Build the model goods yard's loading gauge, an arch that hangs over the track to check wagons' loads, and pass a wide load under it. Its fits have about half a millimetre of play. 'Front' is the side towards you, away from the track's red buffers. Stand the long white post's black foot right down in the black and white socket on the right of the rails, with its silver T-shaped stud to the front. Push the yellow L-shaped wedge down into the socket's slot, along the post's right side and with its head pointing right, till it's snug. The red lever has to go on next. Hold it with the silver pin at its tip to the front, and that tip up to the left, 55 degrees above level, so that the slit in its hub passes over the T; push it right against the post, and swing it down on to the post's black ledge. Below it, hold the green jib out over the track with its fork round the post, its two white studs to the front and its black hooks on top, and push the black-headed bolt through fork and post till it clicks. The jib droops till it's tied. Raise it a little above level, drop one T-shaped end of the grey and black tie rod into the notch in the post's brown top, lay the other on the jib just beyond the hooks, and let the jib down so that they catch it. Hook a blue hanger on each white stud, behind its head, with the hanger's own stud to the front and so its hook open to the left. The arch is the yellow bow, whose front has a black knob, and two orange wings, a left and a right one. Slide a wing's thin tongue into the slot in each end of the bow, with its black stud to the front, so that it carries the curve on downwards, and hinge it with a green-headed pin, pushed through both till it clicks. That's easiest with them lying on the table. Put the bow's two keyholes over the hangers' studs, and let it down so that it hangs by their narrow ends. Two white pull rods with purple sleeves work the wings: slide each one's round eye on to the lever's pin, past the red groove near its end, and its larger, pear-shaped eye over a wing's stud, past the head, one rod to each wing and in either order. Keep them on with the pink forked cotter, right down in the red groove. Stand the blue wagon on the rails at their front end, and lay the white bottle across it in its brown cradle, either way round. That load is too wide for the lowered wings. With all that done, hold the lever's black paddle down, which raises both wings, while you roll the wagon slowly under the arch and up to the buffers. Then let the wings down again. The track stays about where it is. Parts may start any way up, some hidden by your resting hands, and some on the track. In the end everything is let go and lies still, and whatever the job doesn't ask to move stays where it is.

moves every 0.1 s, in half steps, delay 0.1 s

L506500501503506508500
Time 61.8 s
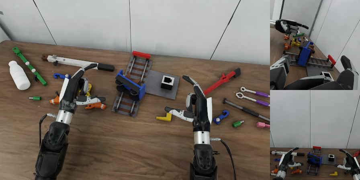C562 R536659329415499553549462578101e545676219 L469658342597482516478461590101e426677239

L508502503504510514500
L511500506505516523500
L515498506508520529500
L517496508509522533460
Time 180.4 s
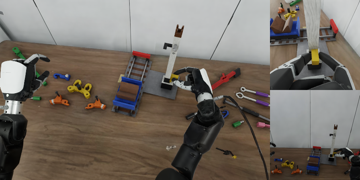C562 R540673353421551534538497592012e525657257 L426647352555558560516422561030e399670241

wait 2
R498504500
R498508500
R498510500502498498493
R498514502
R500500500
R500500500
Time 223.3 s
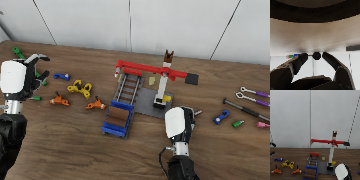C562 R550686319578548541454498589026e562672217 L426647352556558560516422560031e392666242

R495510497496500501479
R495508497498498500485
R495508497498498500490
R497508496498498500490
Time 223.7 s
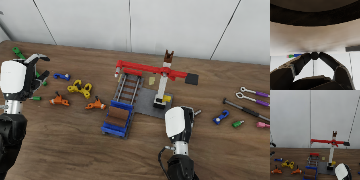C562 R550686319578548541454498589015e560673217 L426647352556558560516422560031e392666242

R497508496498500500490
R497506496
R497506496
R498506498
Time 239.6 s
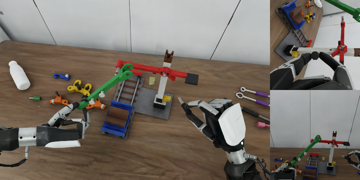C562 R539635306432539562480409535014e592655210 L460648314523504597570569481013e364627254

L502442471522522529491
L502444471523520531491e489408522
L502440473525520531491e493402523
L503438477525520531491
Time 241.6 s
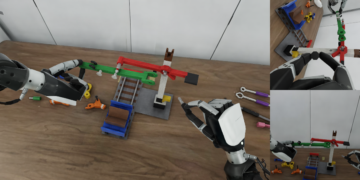C562 R539635306432539562480409535014e592655210 L462634343541501591511599494013e382587281

L509506576499492510491
L506508568499492510491e559472530
L502504552501494510491e548464521
L502498544503494510491
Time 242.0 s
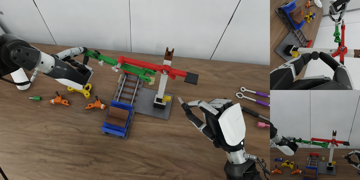C562 R539635306432539562480409535014e592655210 L463637356536506593504600492013e392585287

L511494537503496506491
L518498526501498504491
L515502520e538472513
L513502518501498504491e538466509
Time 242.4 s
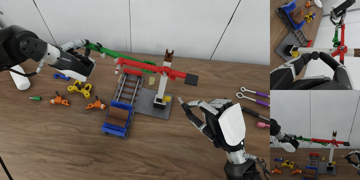C562 R539635306432539562480409535014e592655210 L465637361534507594504600491013e398582290

L504496516503500508491
L509492509
L515496504
L519500503500498502491e527480504
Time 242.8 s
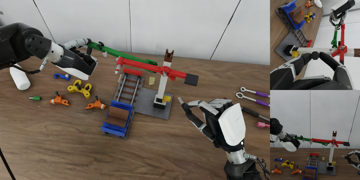C562 R539635306432539562480409535014e592655210 L465637363534507594501600493013e401579291

L516500502e527476504
L511496505
L505494503
L505496503
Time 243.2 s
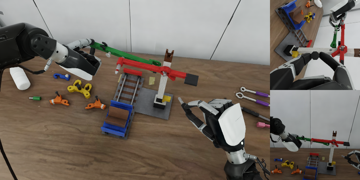C562 R539635306432539562480409535014e592655210 L468637363533507594501600492013e404576291

L503498504
L502498502
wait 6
R503510492503502492491
R506520485506504483491
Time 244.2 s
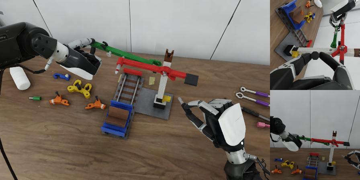C562 R539636306433539562479409535014e592655210 L468637363533507594500600493013e405576291

R511528478509504477491
R512534472512506472491e529472478
R513540476512506468491e532466481
R513546478509504464491
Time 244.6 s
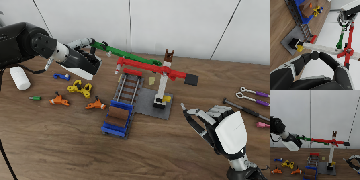C562 R540640302442545568464411528014e595652207 L468636363533507594500600493013e405576291

R514542486509504466491
R518542495511506466491
R519542503511506466491
R519540505509506466491e517478506
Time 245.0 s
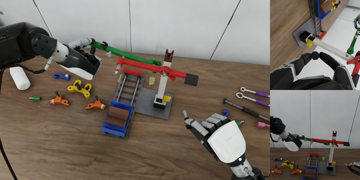C562 R542649299459553574440423522014e598648205 L468636363533507594500600493013e405576291

R521538507509504466491e518478510
R519538507511502464491
R518536512511504464491
R518536512511504466491
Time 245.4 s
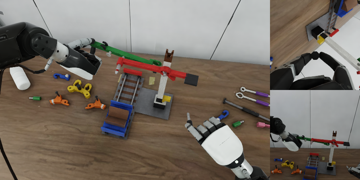C562 R544657300472556578425436519014e600646206 L468636363533507594500600493013e405576291

R518536510511502464491
R520538509509502464491
R520538513507502465491
R521538517507502465491
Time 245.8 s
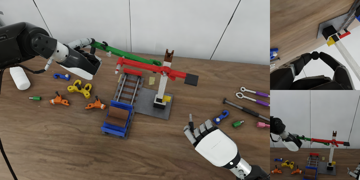C562 R546664301487555583411456515014e601644207 L468636363533507594500600493013e405576291

R520538527509502462491
R521536533509502462491
R524532541507502467491
R522526543508502471491
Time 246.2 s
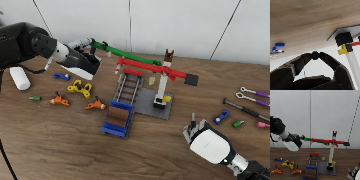C562 R550673306503551586402483513014e601643211 L468636363533507594500600493013e405576291

R518518538507502479491
R510518527504502485491
R507520521502502488491
R504522516503500492491
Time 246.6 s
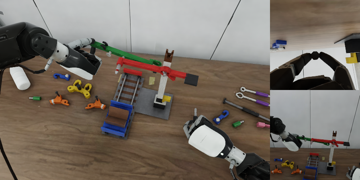C562 R553678311510548587401496513014e601643216 L468636363533507594500600493013e405576291

R502516514503500493491
R499510508
R499508504
R499510504
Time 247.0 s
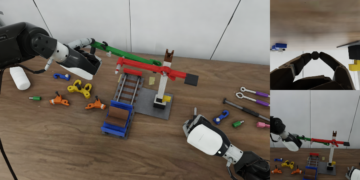C562 R554680313512547588401499514014e600644217 L468636363533507594500600493013e405576291

R498514502500500498491
R496514503
R496510503
R498504502
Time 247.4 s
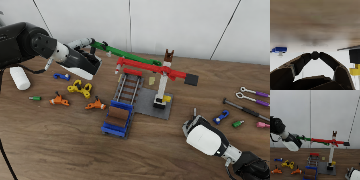C562 R554683313512547587401500514014e599645218 L468636363533507594500600493013e405576291

hold
hold
hold
R496498501
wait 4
R498506502
R499512504500498502491
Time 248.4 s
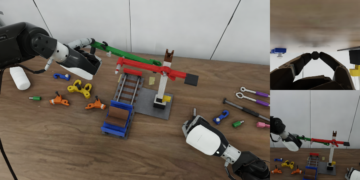C562 R553683313512546588401500514014e598646218 L468636363533507594500600493013e405576291

R499512504
R501512504
R500510502
R502512500
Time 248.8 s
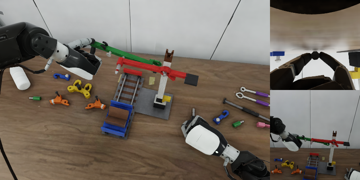C562 R553685314511546588401499513014e597647219 L468636363533507594500600493013e405576291

R502512498
R502510498
R502508498
R502508498
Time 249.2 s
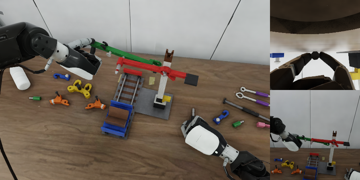C562 R553686314510546588401498513014e596648219 L468636363533507594500600493013e405576291

R502508498
R502508498
R502508498
R502506498
R502504500
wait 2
R500500498500500500526
R497500496500498500526
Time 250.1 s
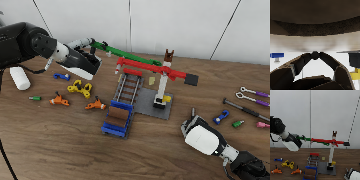C562 R553686314511545589401498513015e596648220 L468636363533507594500600493013e405576291

R498500498500500500517
R498498498498500500506
R495494491
R494492485
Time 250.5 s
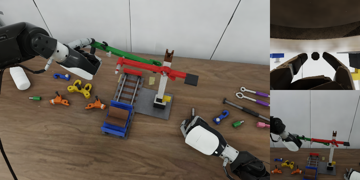C562 R553686314511546588401499513031e597648219 L468636363533507594500600493013e405576291

R490486475
R494482475500500502500e506500471
R497482476e504502471
R500486486
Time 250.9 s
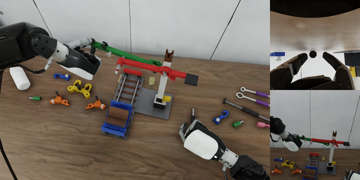C562 R551685309510547588401499512031e598647215 L468636363533507594500600493013e405576291

R502486488
R503486490
R500484488
R500484488
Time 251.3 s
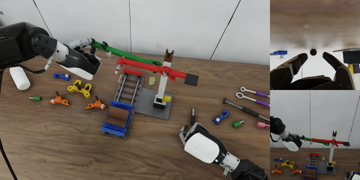C562 R551684307510547588401498512031e598647213 L468636363533507594500600493013e405576291

R500484488
R501488492
R502490498
R502490502
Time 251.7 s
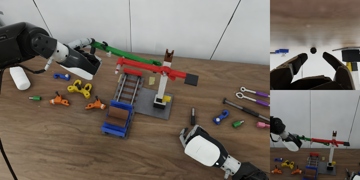C562 R551683305510547588401499512031e599646211 L468636363533507594500600493013e405576291

R502490502
R502490502
R503490504
R501494504
R500496502
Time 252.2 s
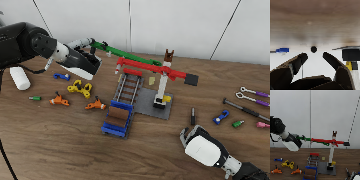C562 R551682305510546588401499512031e599646210 L468636363533507594500600493013e405576291

hold
hold
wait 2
R478500485
R457502468496502499500
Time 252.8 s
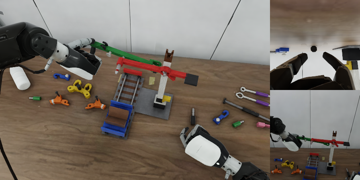C562 R551682305511546588401498513031e599646210 L468636363533507594500600493013e405576291

R437502455493500497467
R428504450492500497467
R433502455493500497495
R429502460496498499500
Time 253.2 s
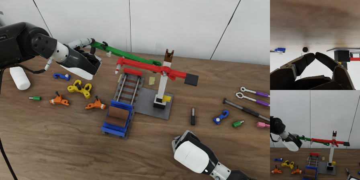C562 R541682299515549586401502516000e599648207 L468636363533507594500600493013e405576291

R424502465495500497500
R425502468493500497500
R417498472496500501500
R416498478500500498500
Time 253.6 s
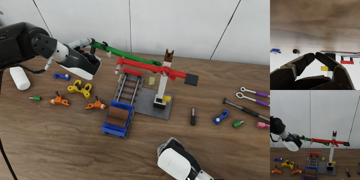C562 R529682293519551584402507518000e595652206 L468636363533507594500600493013e405576291

R416500478500500498500
R414498480500502500500
R414498480502502500500e451538525
R416498480502502500500e454532529
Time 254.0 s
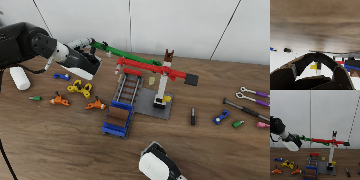C562 R516683290523551583403511521000e586660208 L468636363533507594500600493013e405576291

R413498488504502499500
R411494497506504499500
R423498497504504501500
R426500505505504503500e440526535
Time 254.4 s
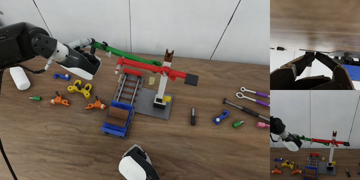C562 R501683288528548583404512525000e575667212 L468636363533507594500600493013e405576291

R433502514507506503500e445520542
R436500517507504503500
R453496511
R470500514502502502500
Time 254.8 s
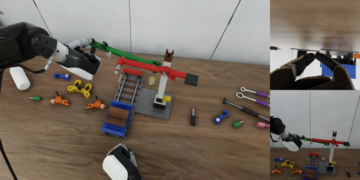C562 R491683290531546584405511529000e566671217 L468636363533507594500600493013e405576291

R479504521504504501500e482500531
R479506521e485498533
R480504517
R484502512502500500500
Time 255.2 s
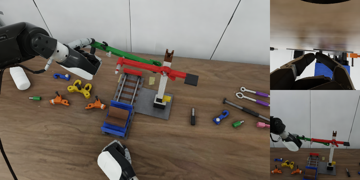C562 R487684294532544584406510531000e562672221 L468636363533507594500600493013e405576291

R492504511
R495506511
R498508512
R496508513
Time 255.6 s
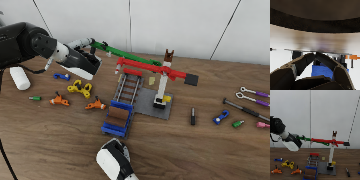C562 R486686295533544584406510532000e561672223 L468636363533507594500600493013e405576291

R495504509e502494516
R497502507e504494514
R496500503
hold
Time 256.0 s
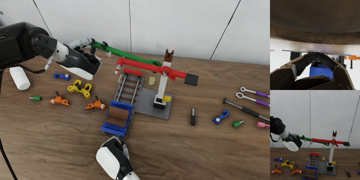C562 R486686297532544584406509532000e561671225 L468636363533507594500600493013e405576291

hold
hold
R501500504
R501500508
R501500510
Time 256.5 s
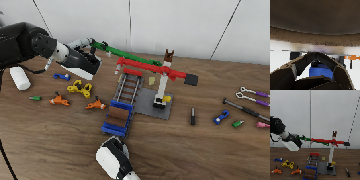C562 R486686297532544584406509531000e561671225 L468636363533507594500600493013e405576291

R502500512
R502500514
R502500516500502500500
R505500518
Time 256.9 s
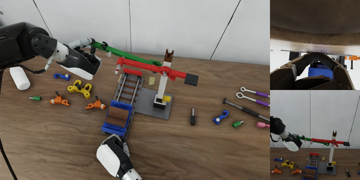C562 R486686299533544584406509532000e561670227 L468636363533507594500600493013e405576291

R505500518
R507500517
R507500521
R509500523
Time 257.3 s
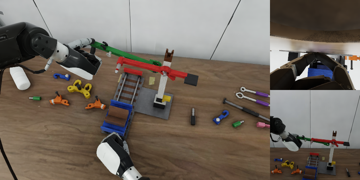C562 R486686300531545584405509531000e561670228 L468636363533507594500600493013e405576291

R509500521502504500500
R513500522502506500500
R514500524500506498500
R516500524502506498500
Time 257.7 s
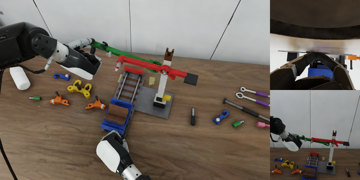C562 R485686302531545584405508531000e560670229 L468636363533507594500600493013e405576291

R518498526502506498500
R518500528502506498500
R518500526502506498500
R520500527502506498500
